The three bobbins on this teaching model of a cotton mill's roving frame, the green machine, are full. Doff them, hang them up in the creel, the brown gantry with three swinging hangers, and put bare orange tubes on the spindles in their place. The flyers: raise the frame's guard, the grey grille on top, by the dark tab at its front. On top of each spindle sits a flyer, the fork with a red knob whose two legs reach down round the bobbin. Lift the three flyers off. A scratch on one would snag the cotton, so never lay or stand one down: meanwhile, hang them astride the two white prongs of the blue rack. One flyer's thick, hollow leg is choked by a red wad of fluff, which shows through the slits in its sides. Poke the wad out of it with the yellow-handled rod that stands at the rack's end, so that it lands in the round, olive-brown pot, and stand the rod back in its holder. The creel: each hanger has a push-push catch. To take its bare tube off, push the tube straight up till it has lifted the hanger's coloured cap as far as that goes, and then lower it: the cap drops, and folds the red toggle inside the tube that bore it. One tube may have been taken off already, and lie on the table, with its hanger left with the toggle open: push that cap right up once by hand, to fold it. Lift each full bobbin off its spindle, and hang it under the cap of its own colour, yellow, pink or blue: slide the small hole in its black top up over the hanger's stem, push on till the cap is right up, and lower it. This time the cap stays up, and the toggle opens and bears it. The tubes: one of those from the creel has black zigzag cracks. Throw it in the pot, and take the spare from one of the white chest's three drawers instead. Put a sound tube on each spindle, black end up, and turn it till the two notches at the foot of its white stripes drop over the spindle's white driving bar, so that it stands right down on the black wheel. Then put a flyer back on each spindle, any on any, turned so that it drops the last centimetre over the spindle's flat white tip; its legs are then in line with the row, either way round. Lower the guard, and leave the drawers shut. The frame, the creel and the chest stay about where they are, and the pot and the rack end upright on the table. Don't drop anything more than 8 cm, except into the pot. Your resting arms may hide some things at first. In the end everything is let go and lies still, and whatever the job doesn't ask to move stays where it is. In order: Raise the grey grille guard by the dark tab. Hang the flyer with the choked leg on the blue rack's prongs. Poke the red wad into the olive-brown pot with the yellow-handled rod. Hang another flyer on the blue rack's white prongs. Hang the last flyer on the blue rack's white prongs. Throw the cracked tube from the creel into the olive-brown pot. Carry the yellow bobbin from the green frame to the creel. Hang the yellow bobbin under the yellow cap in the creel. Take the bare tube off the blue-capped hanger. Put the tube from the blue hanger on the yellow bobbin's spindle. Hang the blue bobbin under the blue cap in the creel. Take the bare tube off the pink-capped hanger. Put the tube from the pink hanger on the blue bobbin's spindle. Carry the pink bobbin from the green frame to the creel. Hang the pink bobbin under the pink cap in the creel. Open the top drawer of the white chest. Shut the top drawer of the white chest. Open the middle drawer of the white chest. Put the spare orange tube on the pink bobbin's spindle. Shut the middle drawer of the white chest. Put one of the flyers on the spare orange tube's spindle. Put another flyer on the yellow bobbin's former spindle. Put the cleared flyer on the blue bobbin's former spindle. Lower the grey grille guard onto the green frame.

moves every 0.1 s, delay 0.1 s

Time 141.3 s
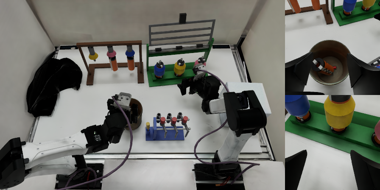C559 R552720406453523585588503548083 L483692354523521595597499477068

R499480528513503502500
R500484525511503502500
R501484522510503502500
R501482519510503501500
R502482518510503501500
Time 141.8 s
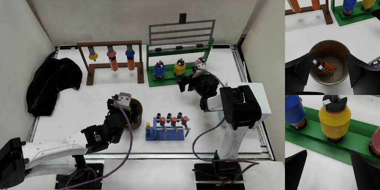C559 R552721411453520586588501548083 L483692354523521595597499477068

R502483519509503501500
R502484520509503501500
R503485518509503501500
R503483515508503501500
R503482513508503501500
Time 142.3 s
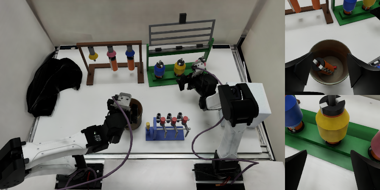C559 R552722413453518586588501548083 L482693354523521595597499477068

R503481512508503501500
R503481512508503501500
R503482512507503501500
R503484510506503501500
R502490507504502501500
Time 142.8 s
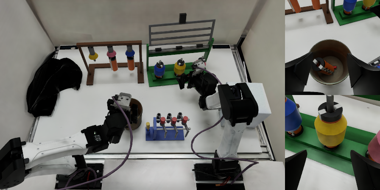C559 R552718416454513588588498547083 L482693354523521595597499477068

R502496502
hold
hold
R499502499
R499503499
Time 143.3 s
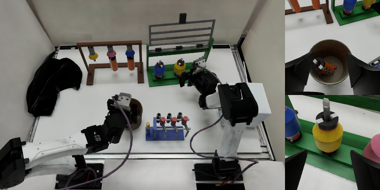C559 R552717416455511588589498546083 L482693354523521595597499477068

R500502499
R500502499
hold
R499502499
hold
hold
R500502499
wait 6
R498502505
R496503510499501500500
R493503517
R491501521
R489500520
R488500516
R489501513
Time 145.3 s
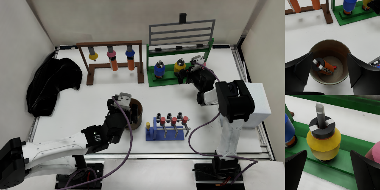C559 R550718423455512589589498545083 L482693354523521595597499477068

R490500511
R491500511
R492499509
R492499509
R491499508
